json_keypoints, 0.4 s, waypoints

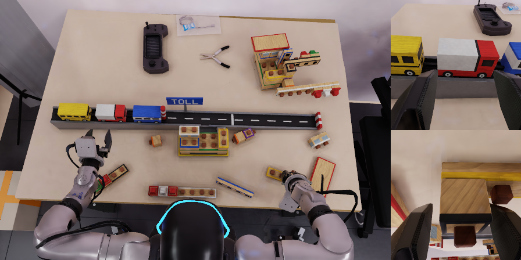R 252 -320 34, 48 -15 -87, 30 95 0, 49. L 331 308 144, 97 2 -26, 2 -100 0, 51. Camera 49 -6 985, 34 2 -94, 6 -100 0
{"right": {"points": [194.9, -301.9, 137.9, 241.7, -352.6, 33.8, 262.3, -287.2, 33.8]}, "left": {"points": [214.9, 305.8, 175.1, 331.6, 272.8, 144.0, 329.9, 344.0, 143.8]}}

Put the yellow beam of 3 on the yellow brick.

{"right": {"points": [195.2, -299.9, 138.6, 242.0, -351.7, 34.6, 263.4, -283.4, 34.8]}, "left": {"points": [214.9, 305.9, 176.1, 331.5, 273.1, 144.3, 329.7, 344.4, 144.0]}}
